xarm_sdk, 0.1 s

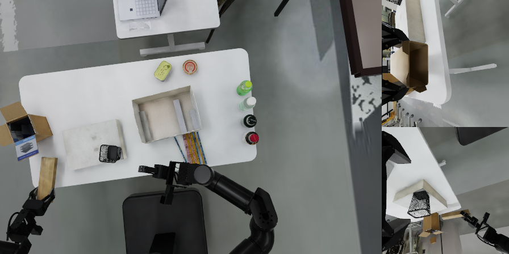R 366 -36 191, 9 80 -59, 31 54 78, 103. L 322 464 94, 65 -13 -75, 19 98 -1, 66. Camera 470 -233 1366, 6 -2 -100, -11 -99 1
right.set_servo_cartesian([366.3, -35.8, 190.9, 127.3, -11.4, 164.8])
right.set_gripper_position(824)
left.set_servo_cartesian([321.7, 464.0, 93.9, -179.4, 41.6, 169.6])
left.set_gripper_position(523)

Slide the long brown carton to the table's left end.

right.set_servo_cartesian([372.9, -27.3, 196.5, 126.1, -6.3, 168.6])
right.set_gripper_position(832)
left.set_servo_cartesian([344.0, 479.9, 81.4, -179.4, 42.1, 175.3])
left.set_gripper_position(277)
